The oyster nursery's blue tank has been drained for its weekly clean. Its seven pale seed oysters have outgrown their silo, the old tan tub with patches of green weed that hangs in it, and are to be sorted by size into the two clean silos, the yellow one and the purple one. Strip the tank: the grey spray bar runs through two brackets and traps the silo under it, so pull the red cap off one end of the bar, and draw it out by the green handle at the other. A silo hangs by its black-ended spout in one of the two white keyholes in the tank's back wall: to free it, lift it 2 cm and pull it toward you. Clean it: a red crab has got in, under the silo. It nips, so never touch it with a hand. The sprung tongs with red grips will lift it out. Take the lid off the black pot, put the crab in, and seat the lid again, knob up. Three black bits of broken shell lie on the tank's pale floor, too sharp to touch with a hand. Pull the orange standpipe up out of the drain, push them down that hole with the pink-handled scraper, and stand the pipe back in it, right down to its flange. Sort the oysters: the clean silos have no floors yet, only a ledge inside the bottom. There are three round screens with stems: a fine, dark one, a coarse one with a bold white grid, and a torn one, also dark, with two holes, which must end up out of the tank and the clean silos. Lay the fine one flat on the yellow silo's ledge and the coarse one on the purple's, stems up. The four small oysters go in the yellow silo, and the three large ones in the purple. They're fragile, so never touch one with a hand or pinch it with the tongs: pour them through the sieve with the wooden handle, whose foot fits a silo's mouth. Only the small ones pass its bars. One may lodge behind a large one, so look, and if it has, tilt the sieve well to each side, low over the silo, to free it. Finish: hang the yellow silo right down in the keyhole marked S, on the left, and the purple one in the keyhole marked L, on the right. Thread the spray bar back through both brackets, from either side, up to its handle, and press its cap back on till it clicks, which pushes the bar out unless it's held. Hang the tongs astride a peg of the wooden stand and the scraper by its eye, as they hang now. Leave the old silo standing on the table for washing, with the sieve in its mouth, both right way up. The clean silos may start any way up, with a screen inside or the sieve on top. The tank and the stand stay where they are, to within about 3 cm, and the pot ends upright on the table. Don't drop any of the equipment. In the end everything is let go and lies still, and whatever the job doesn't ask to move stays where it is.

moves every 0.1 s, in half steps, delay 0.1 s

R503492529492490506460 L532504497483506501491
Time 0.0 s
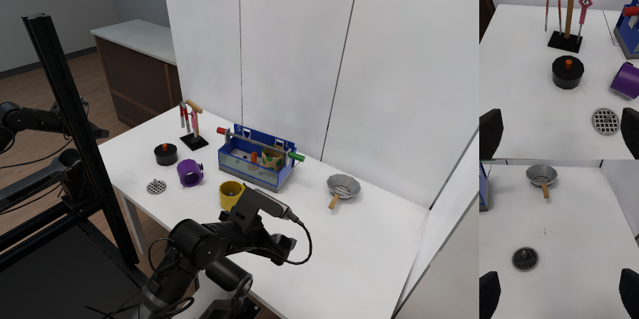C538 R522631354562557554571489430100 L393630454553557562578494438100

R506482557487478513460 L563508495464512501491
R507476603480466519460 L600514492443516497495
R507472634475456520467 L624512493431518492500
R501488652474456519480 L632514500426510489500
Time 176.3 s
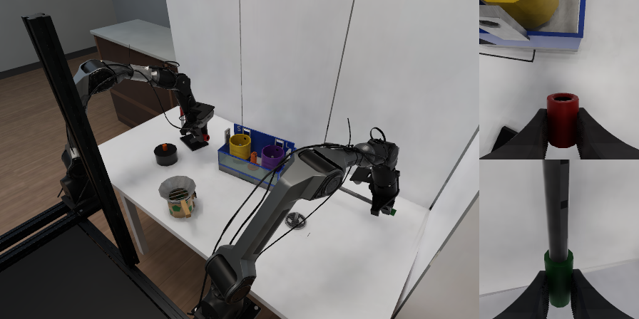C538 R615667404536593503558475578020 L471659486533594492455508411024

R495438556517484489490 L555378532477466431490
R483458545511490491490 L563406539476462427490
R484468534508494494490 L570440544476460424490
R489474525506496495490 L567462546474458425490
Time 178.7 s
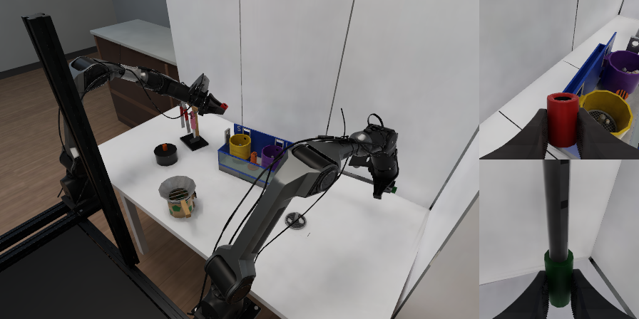C538 R614657414542590516548464580020 L490638497590544499499500400024

R487508503
R492508499
R496508498
R500506497
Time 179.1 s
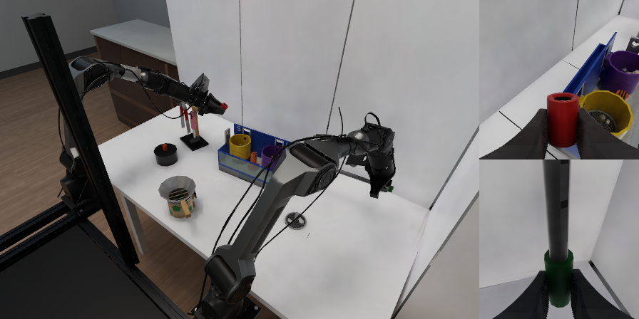C538 R612657414541590516548464580020 L490638497590544499499500400024

R500506497
R500506497
R500506497
R500504497
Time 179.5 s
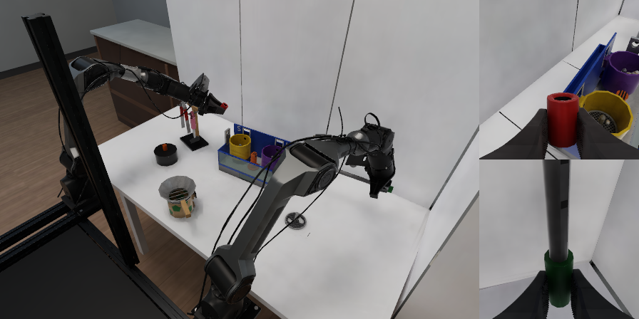C538 R612657414541590516548464580020 L490638497590544499499500400024

hold
hold
hold
hold
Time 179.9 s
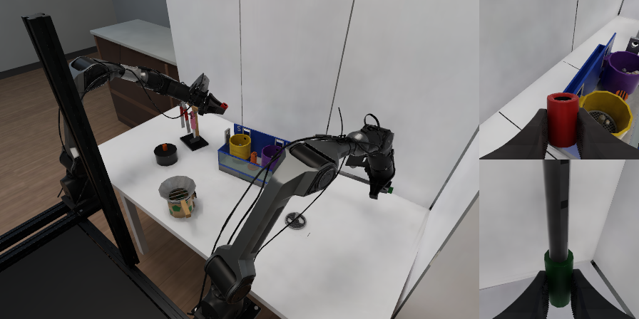C538 R612658414541590515548464580020 L490638497590544499499500400024

hold
R497500503
R494500502
R493500504
R494500505
R494500505
R494500505
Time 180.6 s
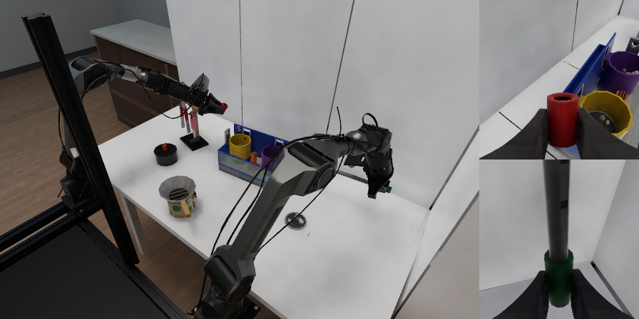C538 R611657415541590515548464580020 L490638497590544499499500400024

R493500504
R494500502
R495500504
R497500503
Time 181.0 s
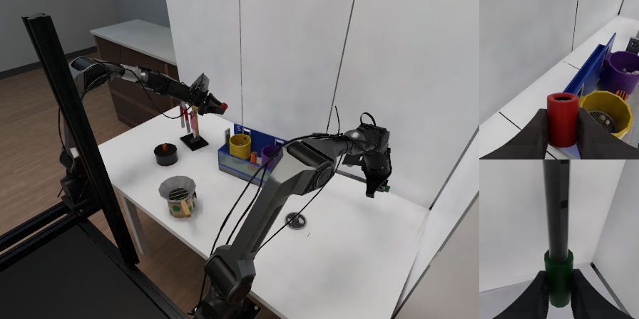C538 R610657415541590515549464580020 L490638497590544499499500400024

hold
hold
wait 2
R477502513
R456502526
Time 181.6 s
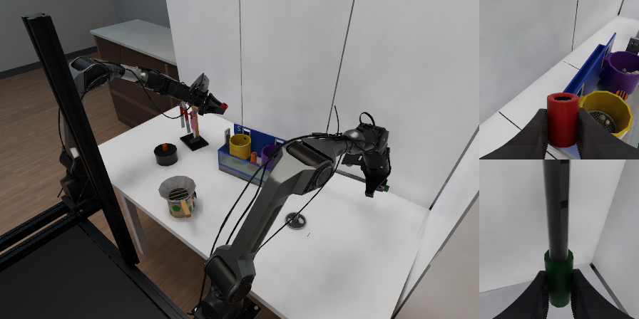C538 R609657415541590515549464580020 L490638497590544499499500400024

R435502541
R426502548
R423502551
R424502550501500502490
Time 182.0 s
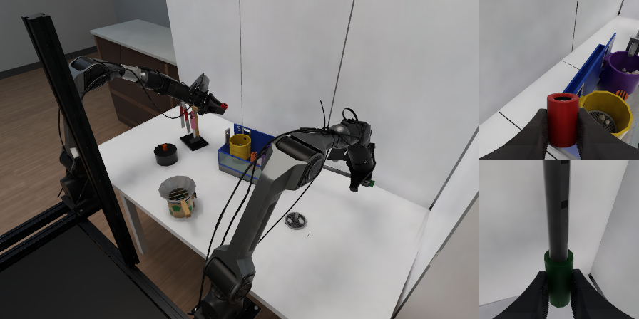C538 R599657422541590515548464580020 L490638497590544499499500400024

R425502547
R425502547
R423502545
R423502545
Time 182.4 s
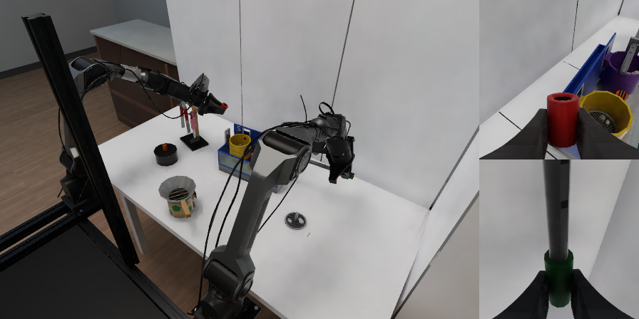C538 R586657431541590516547463580020 L490638497590544499499500400024

R422504541
R422504541500504503490
R422504541
R424502542
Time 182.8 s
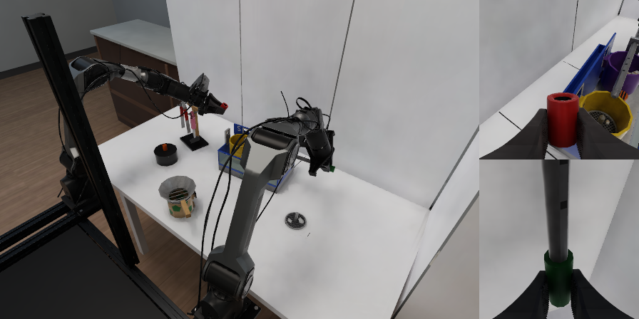C538 R572657440541589517547463580020 L490638497590544499499500400024

R434502536
R447502531
R471502519
R488502507
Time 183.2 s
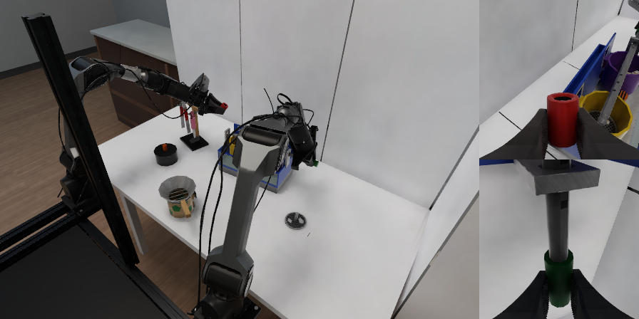C538 R562657445541589517548463580020 L490638497590544499499500400024

hold
R504504499
R504504499
R503504500
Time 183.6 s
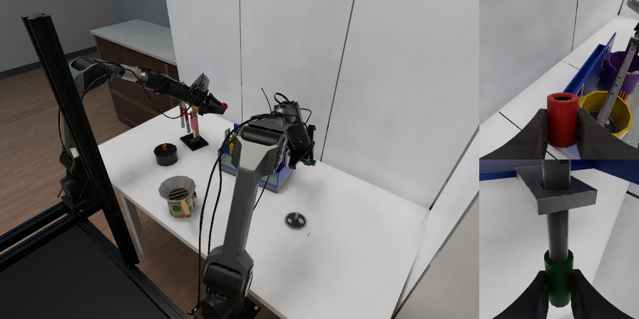C538 R561657445541590517548463579020 L490638497590544499499500400024

R503504500
hold
hold
hold
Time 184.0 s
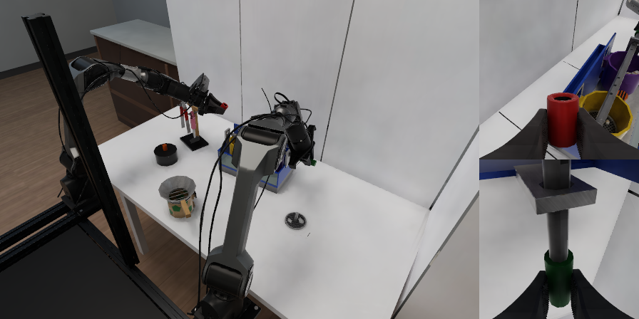C538 R561657445541590515549464580020 L490638497590544499499500400024

hold
R498502501
R495500504
R492500506
R488500507
R489500506
R489502506
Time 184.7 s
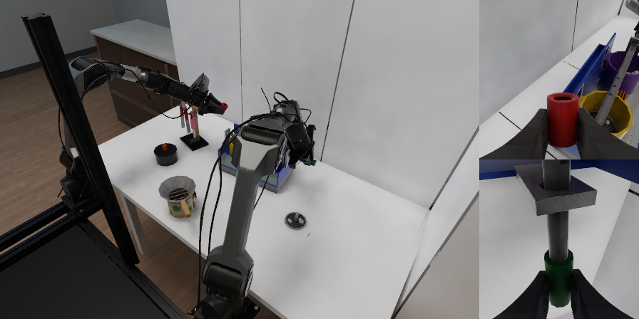C538 R561657445542590515549464580020 L490638497590544499499500400024

R494502505
R494502505
R494500505
R494502505
R495502504
R497502503
hold
